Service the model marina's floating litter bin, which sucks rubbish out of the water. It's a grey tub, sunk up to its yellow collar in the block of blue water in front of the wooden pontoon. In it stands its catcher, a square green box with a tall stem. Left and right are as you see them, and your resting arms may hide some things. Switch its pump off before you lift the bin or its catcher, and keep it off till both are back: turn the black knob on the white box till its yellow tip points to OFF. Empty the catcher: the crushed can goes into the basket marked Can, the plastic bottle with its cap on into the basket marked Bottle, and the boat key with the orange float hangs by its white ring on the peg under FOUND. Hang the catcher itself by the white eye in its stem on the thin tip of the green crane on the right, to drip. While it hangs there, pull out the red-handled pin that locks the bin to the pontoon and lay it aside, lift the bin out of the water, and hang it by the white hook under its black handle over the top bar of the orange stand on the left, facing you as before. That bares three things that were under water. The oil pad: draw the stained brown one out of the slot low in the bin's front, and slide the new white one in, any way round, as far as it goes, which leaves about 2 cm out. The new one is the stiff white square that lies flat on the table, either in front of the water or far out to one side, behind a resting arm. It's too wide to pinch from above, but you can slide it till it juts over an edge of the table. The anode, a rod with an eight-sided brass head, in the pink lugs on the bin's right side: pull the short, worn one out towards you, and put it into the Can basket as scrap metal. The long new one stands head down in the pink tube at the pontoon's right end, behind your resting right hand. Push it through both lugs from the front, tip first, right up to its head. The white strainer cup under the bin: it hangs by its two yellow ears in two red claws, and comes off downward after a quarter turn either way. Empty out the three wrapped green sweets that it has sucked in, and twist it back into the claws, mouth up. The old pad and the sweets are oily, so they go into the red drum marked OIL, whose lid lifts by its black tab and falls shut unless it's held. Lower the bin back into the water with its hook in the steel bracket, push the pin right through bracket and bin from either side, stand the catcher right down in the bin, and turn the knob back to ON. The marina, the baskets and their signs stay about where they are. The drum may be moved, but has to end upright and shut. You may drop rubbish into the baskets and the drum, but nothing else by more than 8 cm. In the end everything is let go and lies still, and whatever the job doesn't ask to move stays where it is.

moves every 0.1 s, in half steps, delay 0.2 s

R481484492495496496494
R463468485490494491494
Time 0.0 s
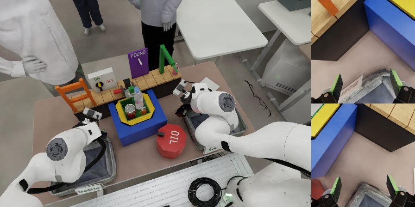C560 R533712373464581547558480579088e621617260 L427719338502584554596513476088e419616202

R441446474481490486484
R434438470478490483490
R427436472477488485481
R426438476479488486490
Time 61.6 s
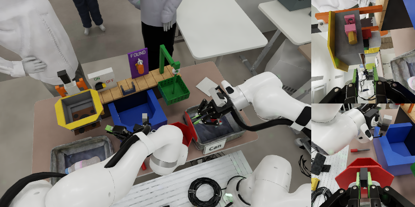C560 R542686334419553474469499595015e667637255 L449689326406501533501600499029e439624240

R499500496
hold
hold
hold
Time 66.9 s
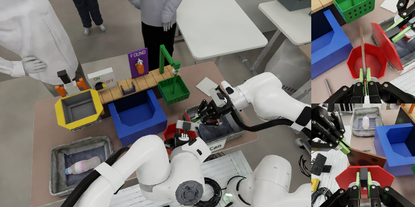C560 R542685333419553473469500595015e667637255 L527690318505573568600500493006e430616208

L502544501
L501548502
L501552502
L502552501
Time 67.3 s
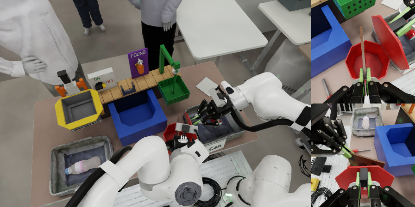C560 R542685333419553473469500595015e667637255 L527698318505574568600500493006e431616210

L502536501
L502522501
L501506502
hold
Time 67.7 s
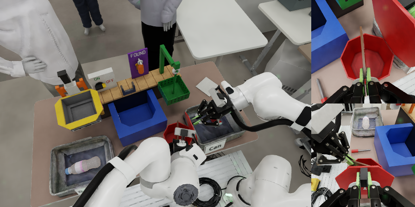C560 R542685333419553473469500595015e667637255 L527706317505574567600500493006e432617213

hold
hold
hold
L500502500500500500524
L500500500500500500524
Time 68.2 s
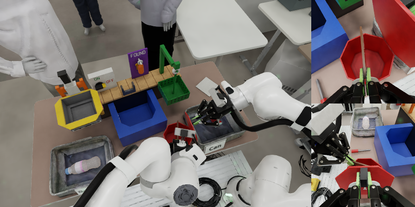C560 R542685333419553473469500595015e667637255 L527706318505573568600500493006e432617214

L500500500500500500523
L500500500500500500513
L498486485
L498470470
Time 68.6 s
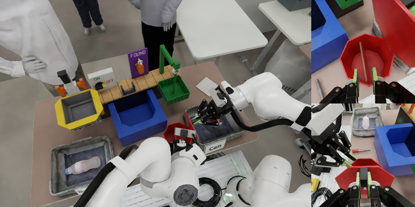C560 R542685333419553473469500595015e667637255 L527706318505573568600500493031e432617213

L463472485494480500508
L426490510487462500508
L412514543481454501516
L413522556482450499510
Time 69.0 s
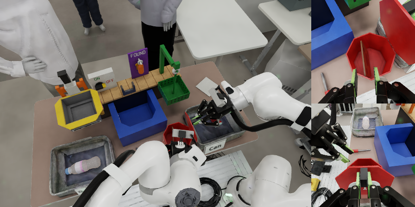C560 R542685333419553473469500595015e667637255 L520702316496576565600499508039e431616210

L412524558481448501517
L413522554483450501510
L407514548491448508515
L403510545499448516507
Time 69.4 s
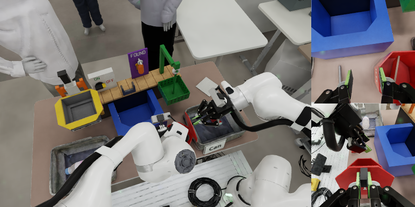C560 R542685333419553473469500595015e667637255 L500707329474584548589502545059e433617219

L404502536510450528510
L400498535517452534500
L403490526525454543505
L406484520528458548500
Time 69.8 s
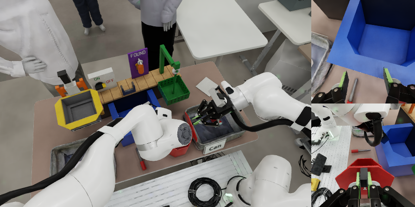C560 R542685333419553473469500595015e667637255 L477708337443573537564511576071e436621232

L415480513530462553500
L414480510530464553500
L416480511530466553500
L417478511530466553500
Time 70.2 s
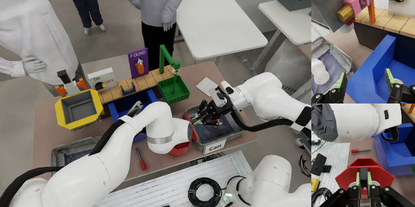C560 R542685333419553473469500595015e667637255 L459705340414543530537511592072e441627244

L440482507522474540500
L463490504513482527500
L488488499507492510500
L501490496
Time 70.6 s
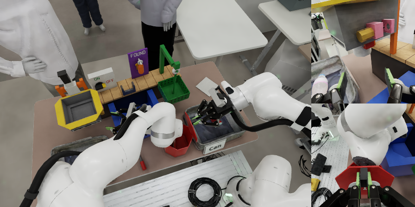C560 R542685333419553473469500595015e667637255 L442702343401505513513501599072e447636256

L505496497
L499498496
L497498497
L499498496
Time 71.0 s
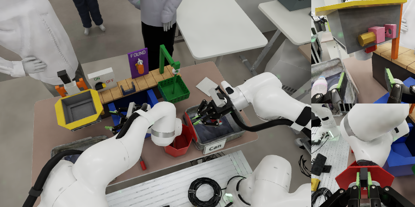C560 R542685333419553473469500595015e667637255 L442701343401504512512500599072e448638257

L499498496
L501498496
L501498496
L501498496
L501498496
L499498496
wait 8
L471504506500492500500
L444506515500482500500
L441506518500482500500
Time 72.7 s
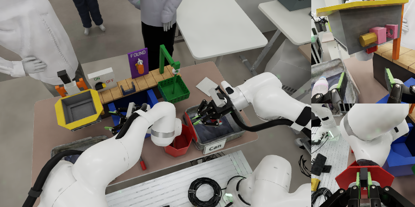C560 R542685333419553473469500595015e667637255 L441701342401504511511500599072e447638258

L454506514500488500500
L466504502500494500500
L462502501500494500500
L472504504
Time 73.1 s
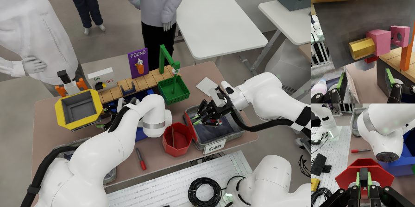C560 R542685333419553473469500595015e667637255 L430702345400503501501500600072e445639260

L480502503
L485500500
L479500500
L479502502
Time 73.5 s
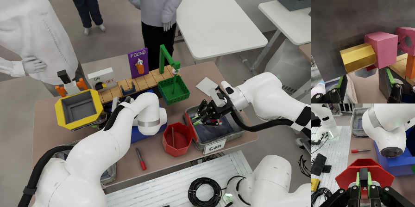C560 R542685333419553473469500595015e667637255 L425702345400504498498500600072e443638260

L485502502
L487502502
L485500502
L487500502
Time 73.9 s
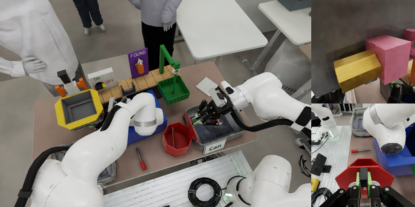C560 R542685333419553473469500595015e667637255 L421702345400504498498500600072e442637259

L491500502
L499500502500500500460
L499502502500500500460
L499500502500500500460
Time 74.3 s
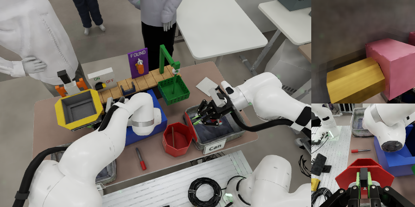C560 R542685333419553473469500595015e667637255 L419702345400504498498500600069e441636259

L499502502500500500460
L499502502500500500460
L499502502500500500460
L499500504500514500460
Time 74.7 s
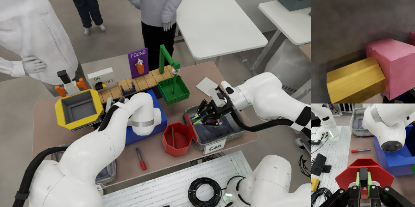C560 R542685333419553473469500595015e667637255 L419702345400504498498500600056e441636259

L501500504500526500490
L499500502500544500490
L499500504501550498490
L499500502500554500490
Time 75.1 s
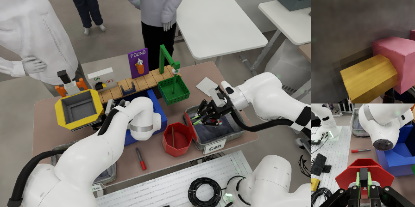C560 R542685333419553473469500595015e667637255 L419702345401504515515500599056e438631251

L499500502500552500490
L498500501502550501490
L499500504501550498490
L499498504500552500490
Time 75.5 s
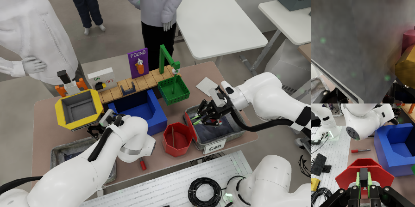C560 R542685333419553473469500595015e667637255 L420702345414504551551500586056e432621234

L499496502502552501490
L498498501502538501490
L498498501500524500490
L505498506500512500490
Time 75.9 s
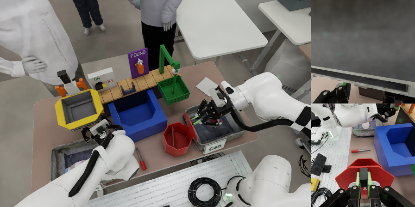C560 R542685333419553473469500595015e667637255 L419702346434504575575500566056e426616219

L504498501
L502504501
L501508502
L501516502
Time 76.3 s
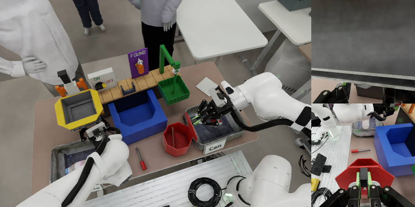C560 R542685333419553473469500595015e667637255 L419702346440504580580500560056e424616215

L501520502
L521512477502498501490
L540504449
L558492430502496501490
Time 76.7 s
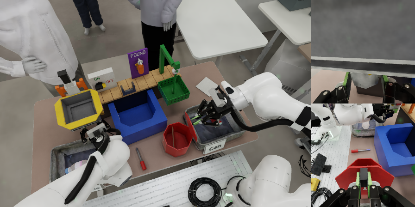C560 R542685333419553473469500595015e667637255 L420706345440505580580500560056e425616216

L554488430500492500490
L568478445493488496490
L583472451488488492490
L570470468490490491490
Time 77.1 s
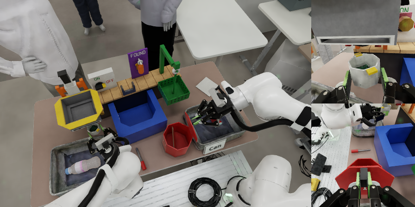C560 R542685333419553473469500595015e667637255 L431706332437506577577500563056e426616211

L542480479493492494490
L512496495
L506498500
hold
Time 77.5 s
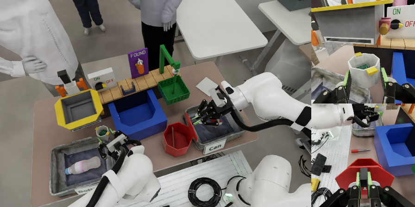C560 R542685333419553473469500595015e667637255 L443701326433515573573499568056e426616207

hold
hold
hold
hold
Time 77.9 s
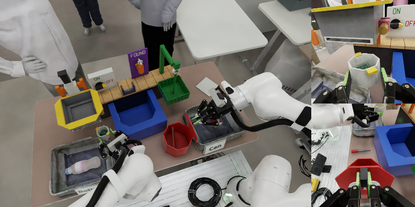C560 R542685333419553473469500595015e667637255 L443701326433515572573500568056e426616207

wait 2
L528496498498506499490
L554494493496512499490
L587490488493518496490
L598488485492518493490
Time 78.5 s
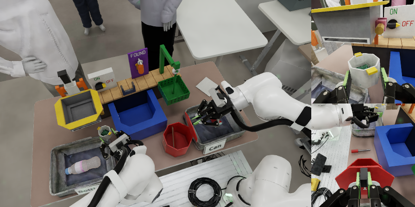C560 R542685333419553473469500595015e667637255 L447701326435515574575500566056e426616207

L605486485489520495490
L603488484491520495490
L603492491489522501490
L603494497487526509490
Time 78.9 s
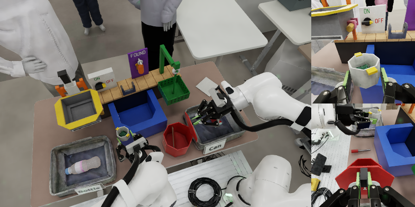C560 R542685333419553473469500595015e667637255 L472698322449523583585500552056e427616206

L604498508484530518490
L603500512484536527490
L599504519484538533490
L594504521484540539490
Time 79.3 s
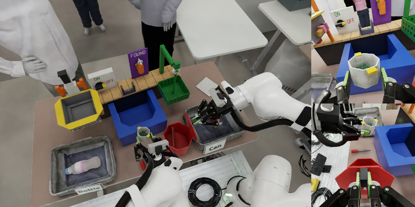C560 R542685333419553473469500595015e667637255 L491697322463526589593514534056e430616209

L589504524484540541490
L588504526482538541490
L572504523485534544490
L559504519486532546490
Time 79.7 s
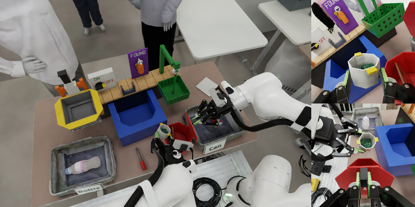C560 R542685333419553473469500595015e667637255 L514698327485530594588548498056e434617216

L536506511489530553490
L523502507491528560490
L513502506493530573490
L515504505492532583490
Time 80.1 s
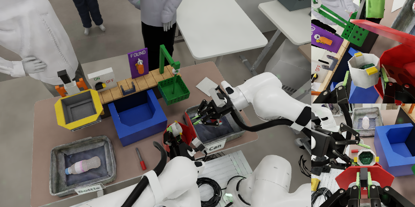C560 R542685333419553473469500595015e667637255 L522699329493534594558578476056e436618220

L512504503494532586490
L510504503494532586490
L506504500494532586490
L508502502494530586490
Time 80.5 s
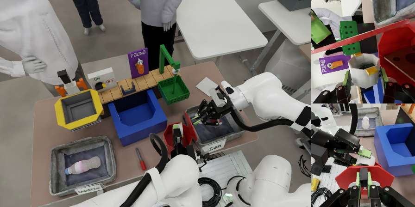C560 R542685333419553473469500595015e667637255 L525701330494534594491593465056e438619222

L508502502495530586490
L508504502495530586490
L506502502496524563490
L504500501496514541490
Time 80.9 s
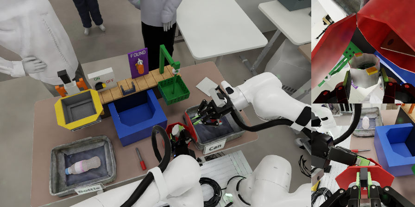C560 R542685333419553473469500595015e667637255 L526702331494534594428564472056e439619224

L502500501497506518490
hold
hold
hold
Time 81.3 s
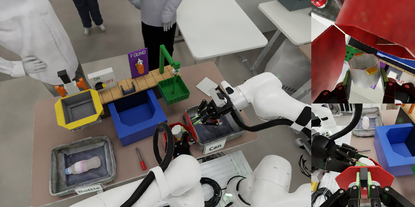C560 R542685333419553473469500595015e667637255 L527702331494534594417550476056e439619224

hold
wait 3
L494496498503492476490
L490492497503484453490
L487490494506476431490
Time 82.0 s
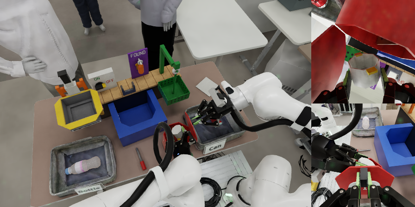C560 R542685333419553473469500595015e667637255 L526702331493535594422556474056e439619223

L483490493506468414490
L481492492508468410490
L481492492506468410490
L477490493509468413490
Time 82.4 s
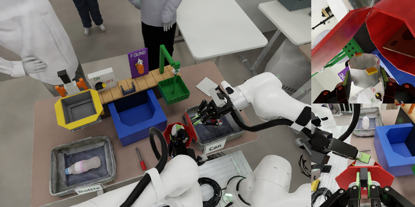C560 R542685333419553473469500595015e667637255 L524699330493534594476590465056e437618221

L473490494510468417490
L462496489513468427490
L453496488515466434490
L442496485521462437490
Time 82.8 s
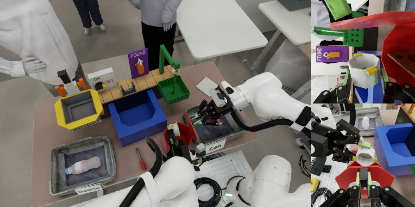C560 R542685333419553473469500595015e667637255 L518698328491533594543587474056e434617216

L437496481522462440490
L431498478521460442490
L431498480520460439490
L423498484522460440490
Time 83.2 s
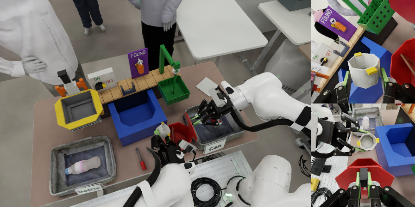C560 R542685333419553473469500595015e667637255 L506697326479526594578562500056e432617213

L415500483523458442490
L412502489519462456490
L421502493516470465490
L413506499516474475490
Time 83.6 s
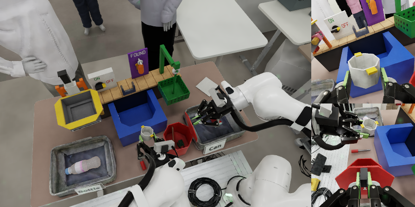C560 R542685333419553473469500595015e667637255 L487697322460525588591517537056e429616208

L404508501515474486490
L400510508512476495490
L399510512510478503490
L394510515509480505490
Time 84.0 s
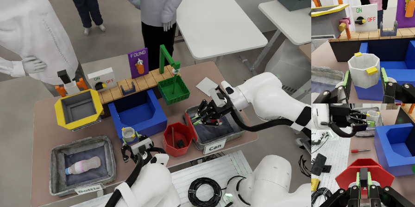C560 R542685333419553473469500595015e667637255 L467698323446522581583501555056e427616205

L396510513510482507490
L400512508514494510490
L403516505517506513490
L430514498514512510490
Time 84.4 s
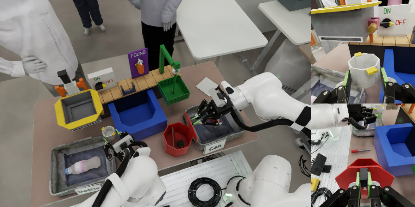C560 R542685333419553473469500595015e667637255 L445701326435513575575501566056e426616205

L459508498511512505490
L491498502506508502490
L496500501
hold
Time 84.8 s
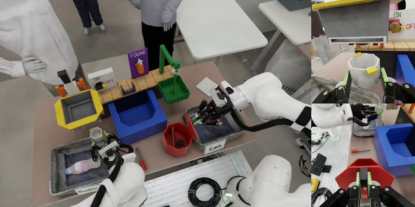C560 R542685333419553473469500595015e667637255 L434703325440504580580500560056e425616203

L501496502
hold
hold
R485504495505500485490 L483508524500494500490
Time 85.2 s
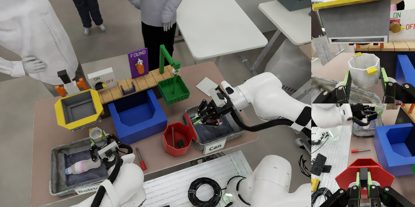C560 R542685333419553473469500595015e665635255 L435703325440504580580500560056e425616205

R470508489508500471490 L468514545500488500490
R453518484516498453490 L456518566498488499490
R449524483518498447490 L459514569500494500490
R449532481519500443490 L459502561
R455538483519502443490 L462502558
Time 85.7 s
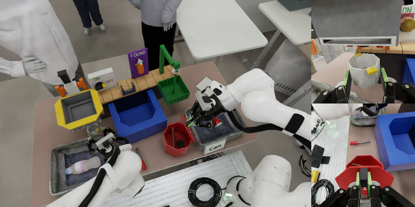C560 R533688330439576480468499595015e656629256 L426706336435505575576500566056e427616214

R461544484516502444490 L475502543
R464546487517500442490 L483502530
R469552491517500442490 L497502512
R475554493519502443490 L501502504
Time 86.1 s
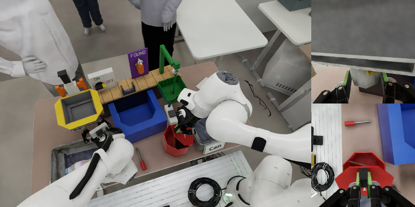C560 R525695327470595491468499595015e639621259 L420706345434505575575500566056e427616219

R483550495517502449490
R488546497514502454490
R494532500510502467490
R498518501506500479490
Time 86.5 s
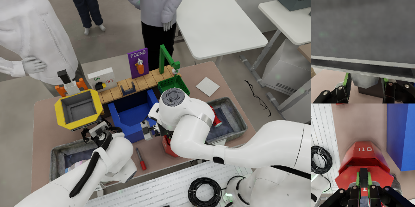C560 R519706325509600504468499595015e618616266 L419706346435505576576500565056e427617220

R502502501502500492490
R502496501
R501494502
R502494501
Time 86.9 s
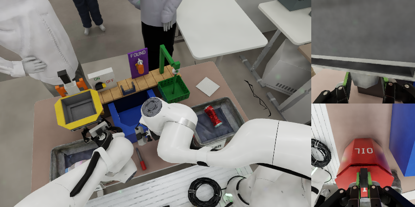C560 R518711325522597507468500595015e609616270 L420706346435505576576500565056e427617221

R502494501
R502494501
R502494501
R502496501
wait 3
R500498500500500500517 L500492500
R500498500500500500517 L500486500
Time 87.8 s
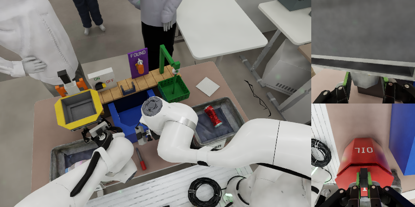C560 R518710325522597507468500595015e610616270 L420706346435504576576500565056e427617220

R500498500500500500517 L499480498
R496500499501500502509 L499482498
R515486506499506512500 L497490497
R533470514496512522500 L499496498
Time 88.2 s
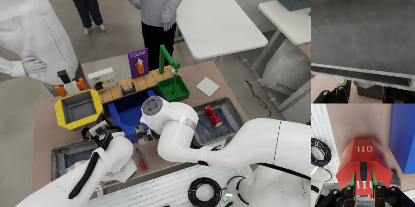C560 R518710325522597507468500595032e612616269 L420703346435504576576500565056e426616219

R556466521493516531500 L499498498498482499490
R558478517494516534500 L497500497498466499490
R533498510496508520500 L503502503498474499490
R527496508497508518500 L503500503500480500490
